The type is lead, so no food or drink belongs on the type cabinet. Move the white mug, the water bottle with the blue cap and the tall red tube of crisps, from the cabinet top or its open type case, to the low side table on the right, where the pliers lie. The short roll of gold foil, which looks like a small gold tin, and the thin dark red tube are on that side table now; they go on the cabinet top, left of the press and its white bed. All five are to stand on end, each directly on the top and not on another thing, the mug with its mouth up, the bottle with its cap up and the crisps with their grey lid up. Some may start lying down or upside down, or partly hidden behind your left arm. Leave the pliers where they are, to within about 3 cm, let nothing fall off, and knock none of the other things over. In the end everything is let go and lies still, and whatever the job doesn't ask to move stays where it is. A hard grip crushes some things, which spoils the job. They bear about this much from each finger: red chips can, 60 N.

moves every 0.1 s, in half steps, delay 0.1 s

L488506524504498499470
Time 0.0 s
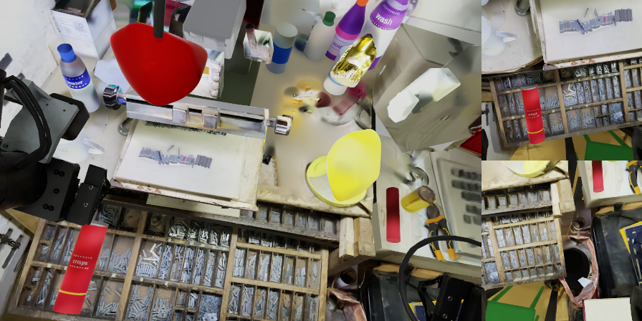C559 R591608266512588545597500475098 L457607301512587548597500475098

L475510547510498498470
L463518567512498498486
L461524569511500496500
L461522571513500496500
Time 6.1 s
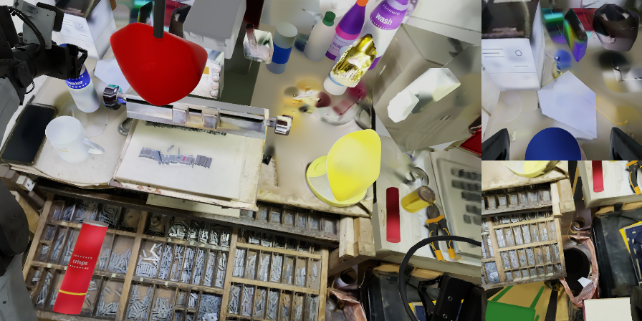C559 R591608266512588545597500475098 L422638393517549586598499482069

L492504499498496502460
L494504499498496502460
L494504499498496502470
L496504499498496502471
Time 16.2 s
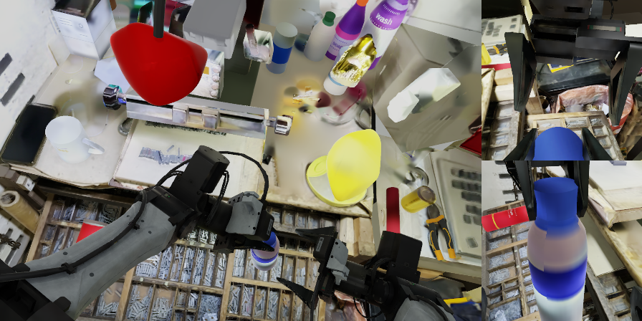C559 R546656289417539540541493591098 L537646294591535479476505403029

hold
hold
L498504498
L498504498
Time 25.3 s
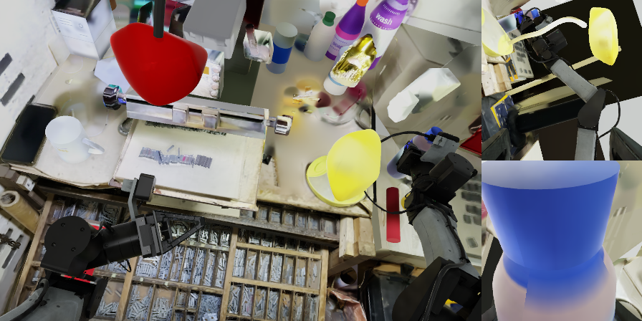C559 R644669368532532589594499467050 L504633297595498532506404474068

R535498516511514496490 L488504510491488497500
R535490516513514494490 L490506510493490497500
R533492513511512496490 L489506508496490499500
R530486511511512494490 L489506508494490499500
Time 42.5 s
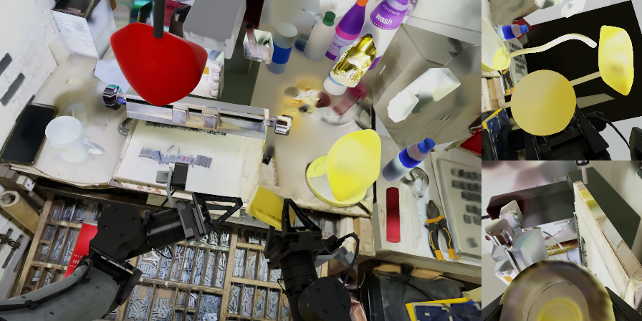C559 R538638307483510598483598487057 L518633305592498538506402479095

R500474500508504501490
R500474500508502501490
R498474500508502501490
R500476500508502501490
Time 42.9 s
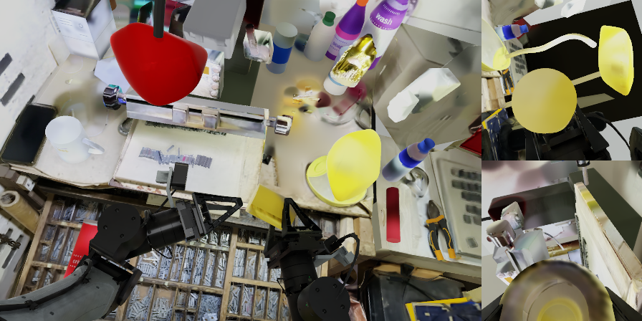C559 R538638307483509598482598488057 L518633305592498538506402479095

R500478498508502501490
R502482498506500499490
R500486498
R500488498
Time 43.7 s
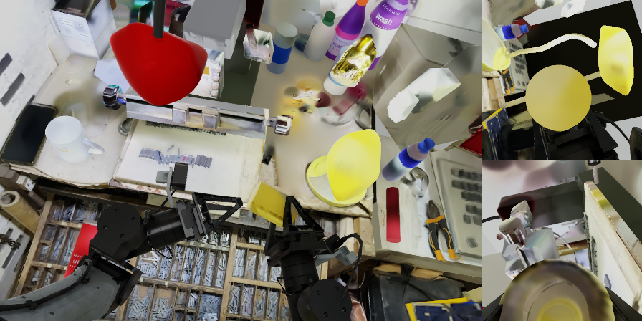C559 R538635307484506599481598491057 L518633305592498538506402479095

hold
hold
L524500508
L541500515
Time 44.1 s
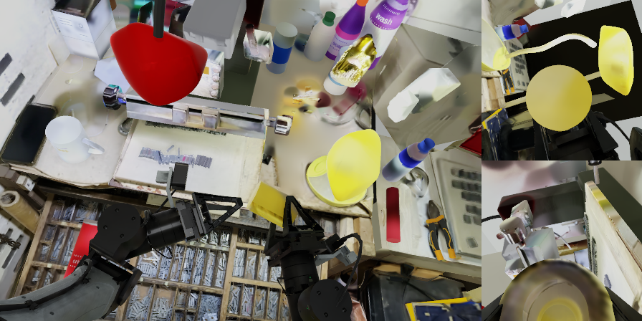C559 R538635307484506599482598491057 L519633305592498538506402479095

L544500521
L534498523
L526498522
L524498520
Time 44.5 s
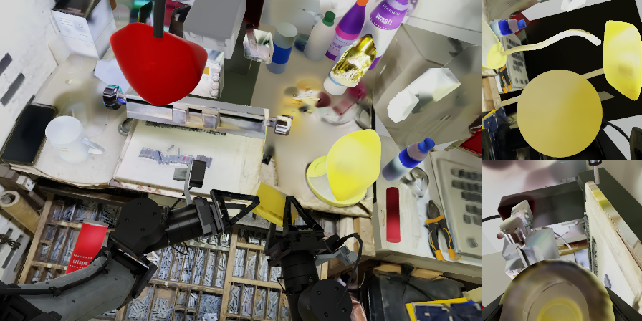C559 R538635307484506599482598492057 L526634306593498536506402480095

L519500519
L517498517
L515498516
L512498512
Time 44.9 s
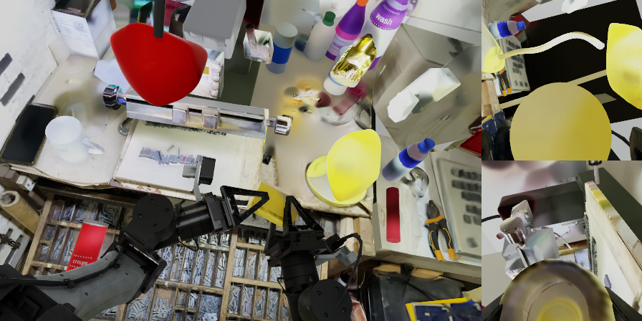C559 R538635307484506599482598492057 L530634308593498537506402480095

L512500510
L512500512
L508500511
L506500509
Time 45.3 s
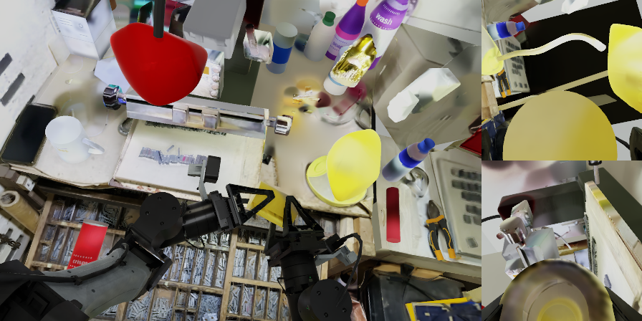C559 R538635307484506599482598492057 L532633309593498537506402480095

L501500508
L501500506
L501500506502498500493
L501500506502498500493
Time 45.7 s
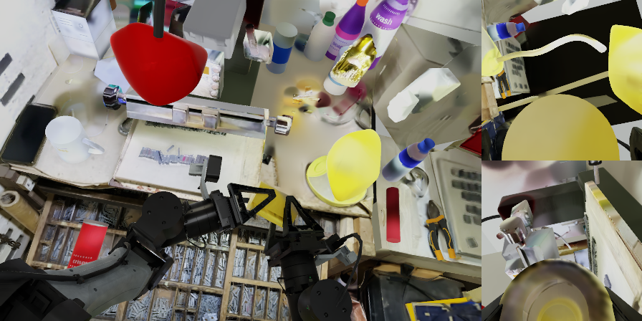C559 R538635307484506599482598492057 L532634310593498537506402480094

L501500504502500500486
L498496502502500500486
L498496502502500500486
L498496502502500500486
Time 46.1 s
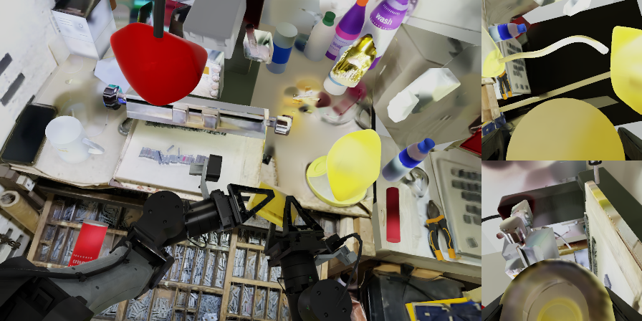C559 R538635307484506599482598492057 L532634310593498537506402480075

L498496500502500500486
L498498500500500500486
L498498500500500500486
L498500500500500500486
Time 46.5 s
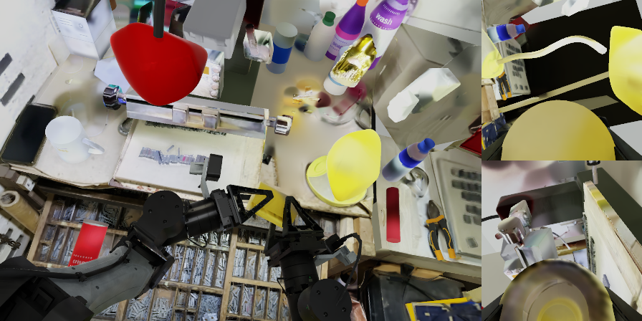C559 R538635307484506599482598491057 L532634310593498537506402479057

L500500500500500500493
L500500500500500500493
L500500500500500500493
hold
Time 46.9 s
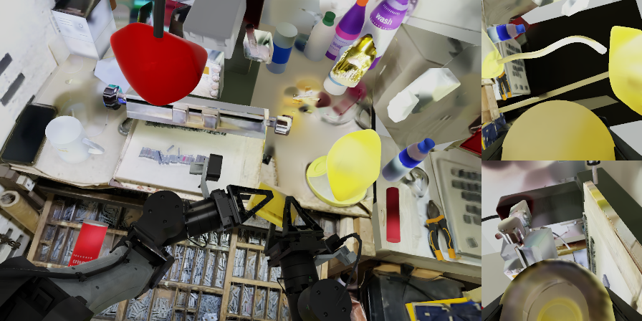C559 R538635307484506599482598491057 L532634310593498537506402479057

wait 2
R500500500500500500539
R500500500500500500539
R506502473498500500523
R509504448
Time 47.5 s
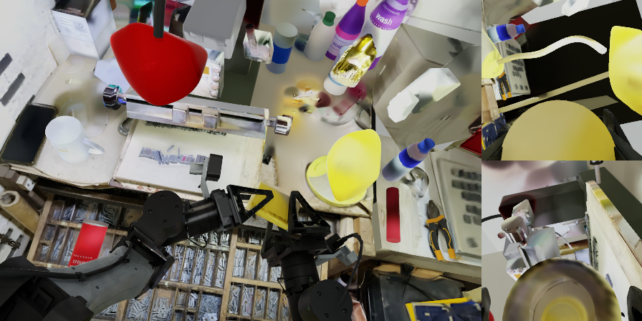C559 R538634306484505599482598492094 L532634310593498537506403479057

R518514424495500495500 L484496503501496504490
R524530417490500491500 L468492503502490510490
R527534418490502490500 L456482503504486511490
R537540443488502480500 L432462503510480512490
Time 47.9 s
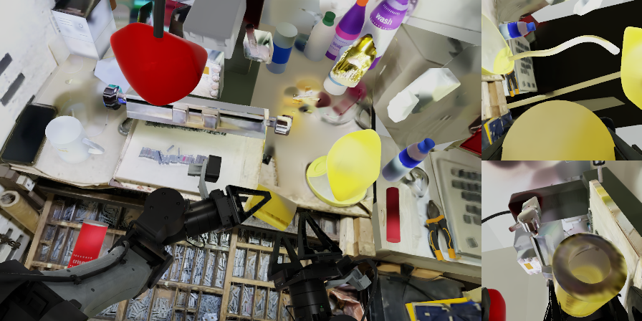C559 R541632295484503599482598494094 L531636311592504539511402482057

R547552468484502468500 L416466504511476518490
R548562484482500465500 L416474504511476518490
R543562489481498463493 L416476504514476520490
R542560495481496461493 L412484505512474522490
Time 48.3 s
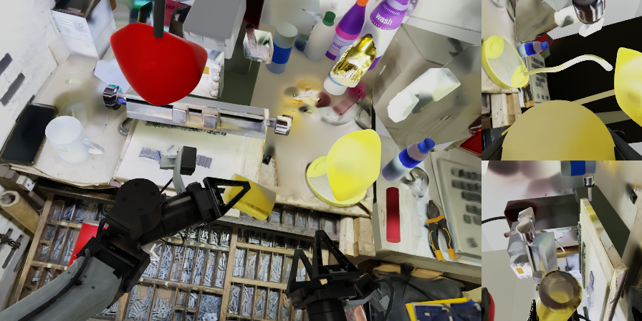C559 R550635290488509599494599491093 L519631312586512549523404483057

R542560497479496461486 L412486507512474524490
R542558499480494463486 L410484509514476524490
R543554503481492463491 L411484511513478526490
R544550507481492463500 L409478513515478526490
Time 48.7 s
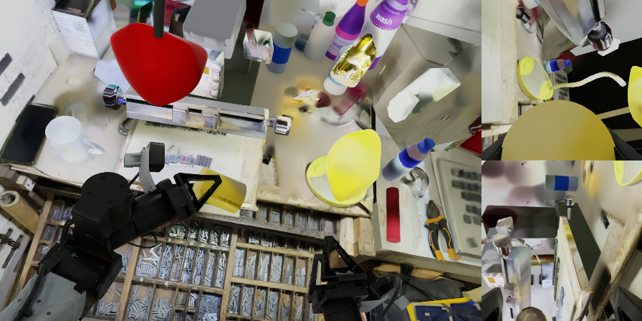C559 R558641289491518598511598483076 L505631314577523560538408487057

R542548511480492463500 L412466517518480525490
R545538515483492462500 L412454521522480525490
R547532516486492464500 L412454521520482525490
R533530513487492472500 L438460515517488519490
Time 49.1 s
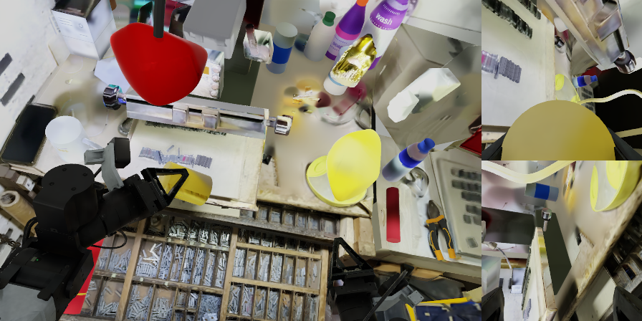C559 R567646290495527596528593476075 L489631317565533569552415492057

R534532510485492472500 L438462515517490519490
R543534513485492472500 L432466516516488522490
R555538513482492468500 L418466518517486526490
R536532510486492476500 L442464514516492520490
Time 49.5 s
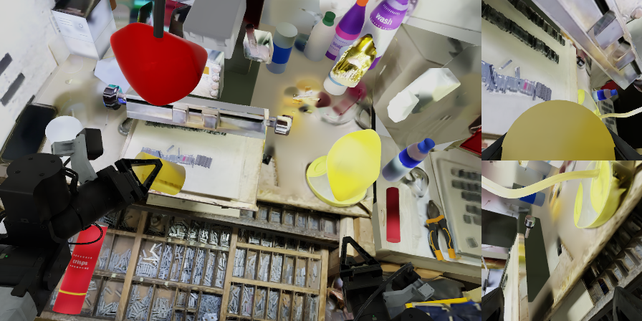C559 R575650292498533595540587471075 L477630320555538575561421495057

R538530510485490474500 L440464516516494520490
R547534512485490472500 L432470520512494522490
R561540512482492468500 L421476526512492524490
R542534509486492476500 L444482520509498519490
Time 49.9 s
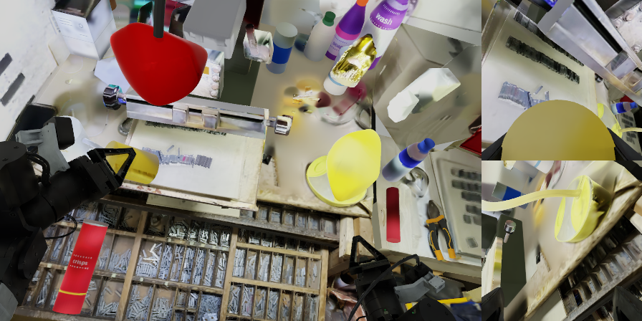C559 R583653293501538592552579467075 L465627323545541580570429497057

R542534509486490476500 L447488521507500519490
R550536510483490474500 L442490528505502519490
R562542510481490471500 L429490534506500521490
R544536507486490478500 L449490525507502517490
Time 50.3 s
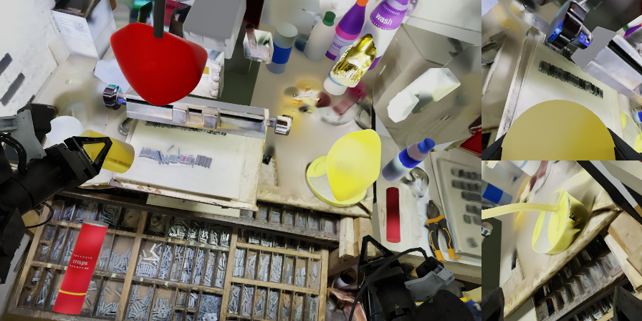C559 R592657294504544590562569464075 L454627327537545581577436500057

R548538508486488476500 L452490530507504519490
R558542508482488475500 L448492539505506519490
R568546509479488471500 L437496547504504522490
R572548508481486469500 L444496554504504522490
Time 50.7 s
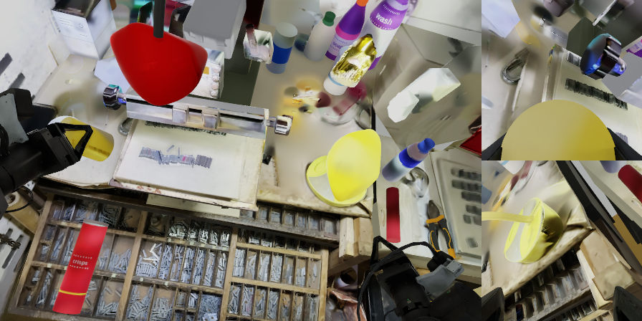C559 R602661295507549587572558462075 L444628333532548582583444500057

R574550508478484467500 L454492563504506522490
R570552506479484471500 L458490566504504522490
R568552507479482471500 L461490571502502522490
R568554507479482471500 L466490577502500522490
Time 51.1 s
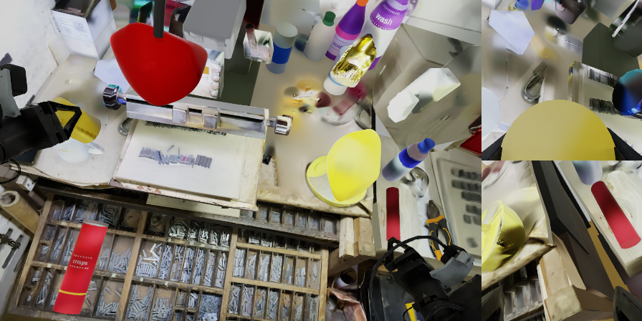C559 R614666297511555583582543461075 L437629344529551581588453498057

R566556505479482471500 L473490580504500522490
R562560506479482473500 L481496580501502520490
R558564504477482473500 L492500583499502520490
R556568505478482475500 L492502586499502520490
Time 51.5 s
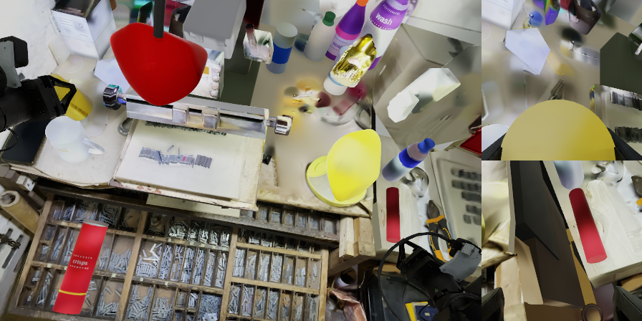C559 R626671299513560579590527465075 L431628357523554581593462499057

R541558501481488481500 L494500562501502516490
R533566503481488481500 L492512560499500518490
R527576506479488481500 L488522563497500521490
R530592507474486480500 L487532577496502523490
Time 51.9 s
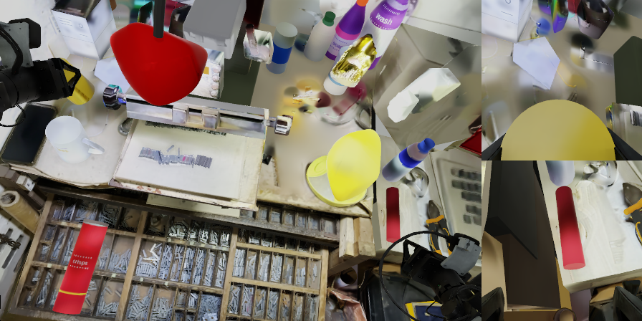C559 R632676301515563576595514471075 L429630369519557580596471498057

R521578503477490486500 L491528554497502517490
R509570505482492489500 L486536547495500517490
R499564508485494492500 L483542545495500519490
R494572513485494492500 L479552556494502523490
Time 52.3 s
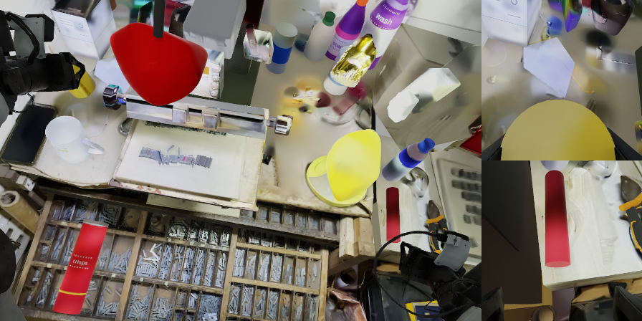C559 R636684302516567573597504475075 L427636378514561578598480498057

R490564510485494496500 L486548539493502517490
R494556511488496498500 L484554535493502517490
R502548512492500499500 L480552538493502519490
R502550514492500501500 L477560544493502521490
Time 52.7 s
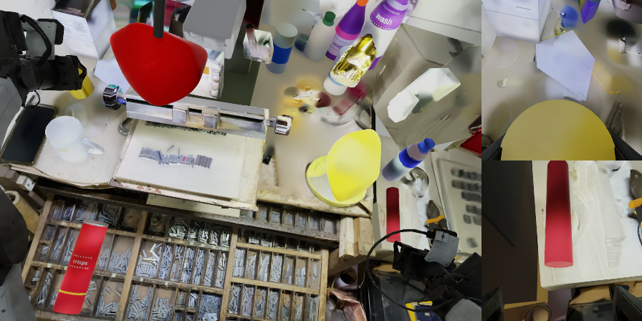C559 R635689305516568571598500478075 L423646385509566575599489498057

R497548509492500501500 L485552531493502517490
R497546507492502503500 L491554528494502513490
R497542507492502503500 L493542530498502511490
R497542507492502503500 L495538529499502508490
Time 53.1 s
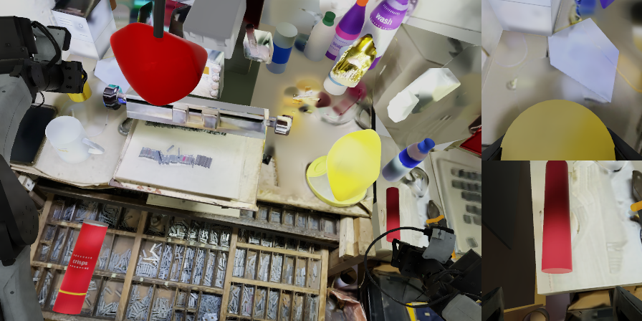C559 R636691307516568571598499479075 L419655389504569572600497498057

R497542505492502503500 L496536525499502506490
R494542503492502503500 L500532522
R494540501492502503500 L501518518
R496538499492502503500 L504514513
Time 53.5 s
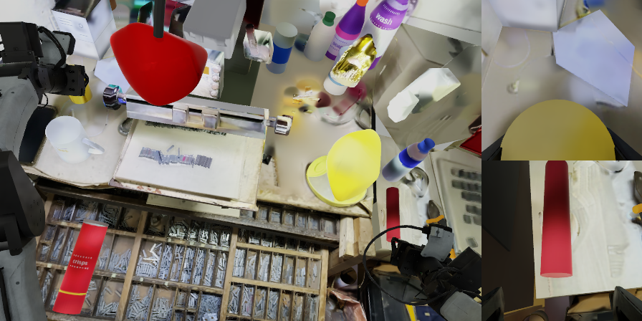C559 R636692308516568571598499479075 L418661392502571571600499497057

R496536499493502505500 L504512513
R496534499493502505500 L506514511
R493530497493502505500 L506522509
R495520497494502503500 L505526507
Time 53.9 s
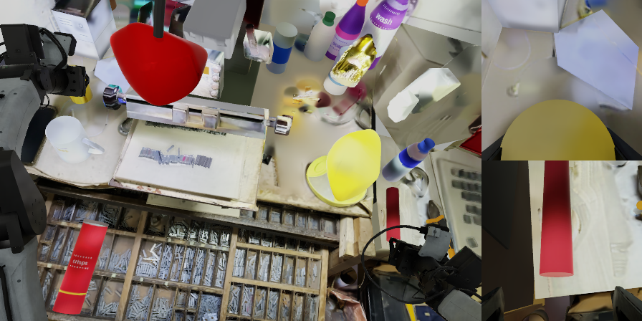C559 R636695308516570570598499479075 L417662394502570572600500497057

R497510496 L507530505
R500504498 L507530503
L508528501
L508526499
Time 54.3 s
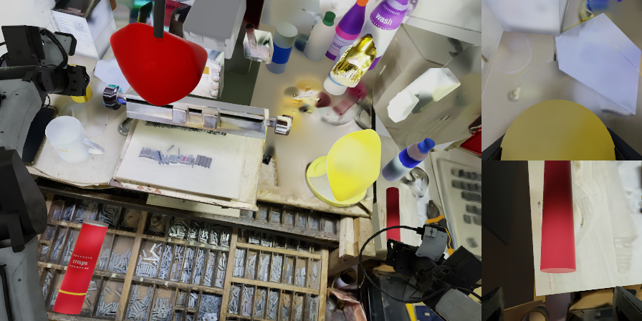C559 R636696308516571569598499478075 L417663395502569573600501497057

L508522501
L508522499
L508522499
L508518499
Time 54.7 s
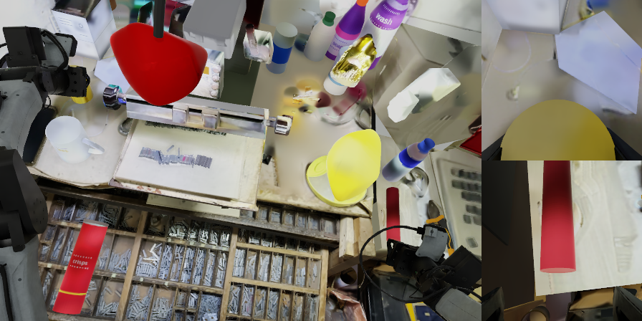C559 R636696308516571569598499478075 L417664395502569573600501497057

L508518497
L506516497
L501512496
L500506498
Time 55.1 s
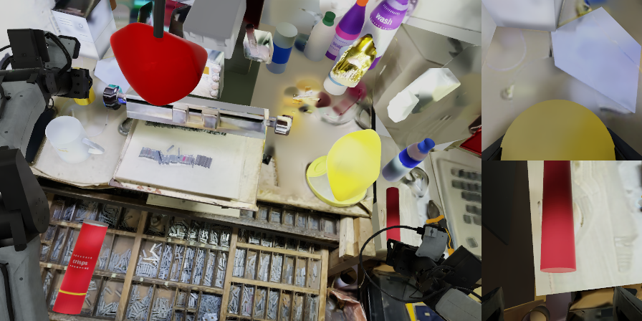C559 R636696308516571569598499478075 L418666395502570572600500496057

hold
hold
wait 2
R501522520499500496500 L500504498500498500490
R505544540498500490500 L499510496
